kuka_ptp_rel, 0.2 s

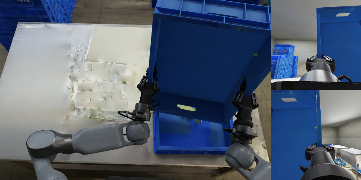R joints -64 4 16 127 67 16 53, 570 -383 427, 97 -17 17, -18 -98 1, 16. L joints -11 -58 60 -108 -56 -7 -68, 632 -10 421, 94 -18 28, -18 -98 -1, 16. Camera 110 47 1243, 44 1 -90, 3 -100 0

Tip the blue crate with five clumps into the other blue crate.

R: PTP_REL {A1 7.16, A2 6.67, A3 -0.88, A4 2.42, A5 2.51, A6 -12.50, A7 0.11}
R: GRIP(0.0)
L: PTP_REL {A1 0.21, A2 4.44, A3 -3.15, A4 -4.08, A5 -5.06, A6 4.05, A7 1.09}
L: GRIP(0.0)
